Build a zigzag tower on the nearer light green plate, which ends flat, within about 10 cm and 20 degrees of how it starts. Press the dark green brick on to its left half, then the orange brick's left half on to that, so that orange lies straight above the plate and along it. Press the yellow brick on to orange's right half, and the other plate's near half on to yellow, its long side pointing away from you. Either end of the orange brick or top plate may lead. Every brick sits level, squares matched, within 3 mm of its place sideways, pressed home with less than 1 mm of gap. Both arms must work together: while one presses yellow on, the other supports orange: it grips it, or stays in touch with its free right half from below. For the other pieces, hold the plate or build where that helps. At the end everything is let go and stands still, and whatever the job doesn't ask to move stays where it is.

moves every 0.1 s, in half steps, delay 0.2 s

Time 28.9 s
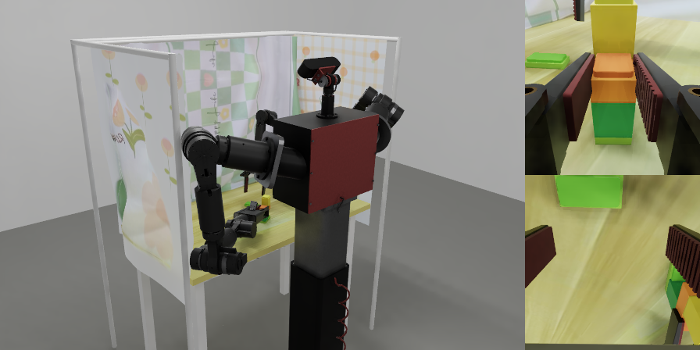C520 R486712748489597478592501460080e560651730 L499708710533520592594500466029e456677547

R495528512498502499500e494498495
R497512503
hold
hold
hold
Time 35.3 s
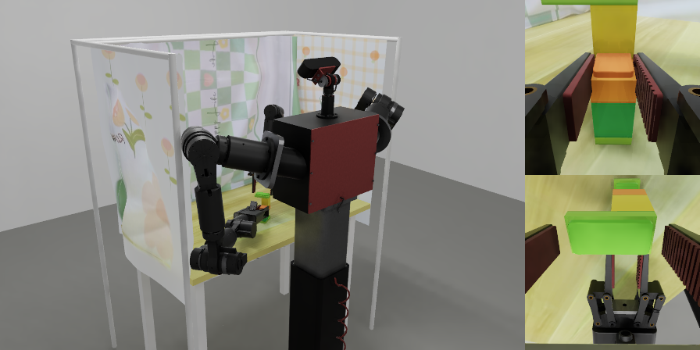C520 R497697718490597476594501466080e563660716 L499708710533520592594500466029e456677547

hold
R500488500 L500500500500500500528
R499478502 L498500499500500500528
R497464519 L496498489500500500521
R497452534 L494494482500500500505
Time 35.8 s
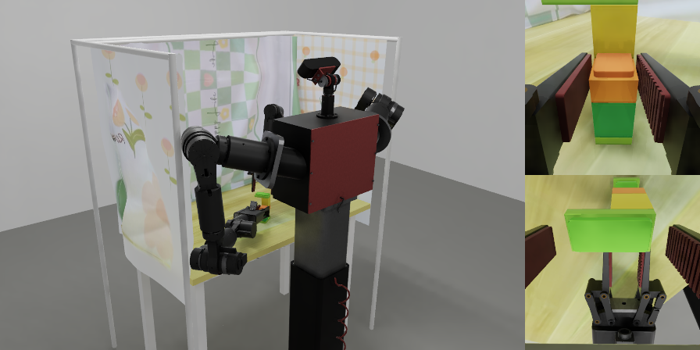C520 R497695717490597476594501466080e561658718 L499708710533520592594500466051e455677546

R498458540 L487492463
R497468537 L481490448
R498478524 L483492449
R498484514e499486526 L485494456
R499492507e503492521 L489496470
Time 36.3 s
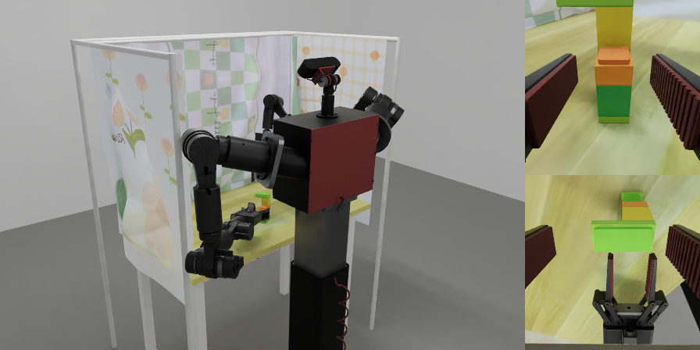C520 R497686725490597476594501466080e558653723 L497707702533520592594500466055e453676540

R500498506 L493498481
L496498492
hold
hold
hold
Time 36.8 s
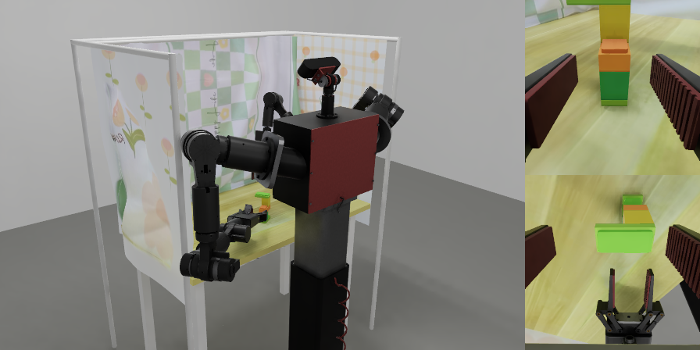C520 R497685726490597476594501466080e558652726 L494706697533521592594500466055e451674533

hold
hold
hold
hold
hold
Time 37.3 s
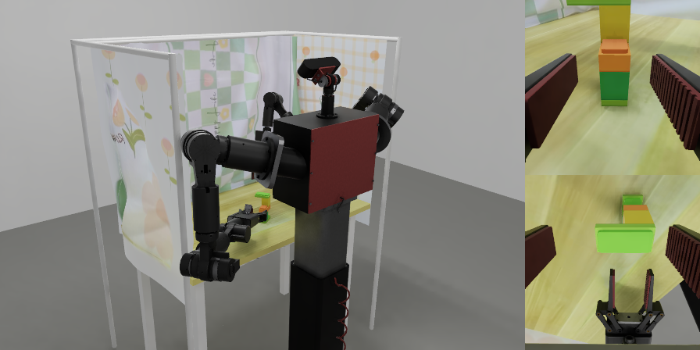C520 R497685726490597476594501466080e558652726 L494706697533521592594500466055e451674533

hold
hold
hold
hold
hold
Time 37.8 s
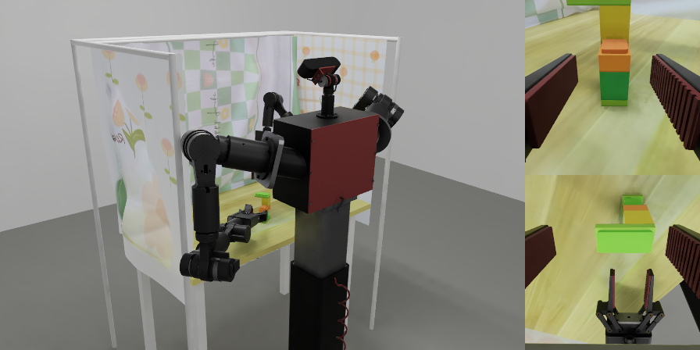C520 R497685726490597476594501466080e558652726 L494706697533521592594500466055e451674533

done
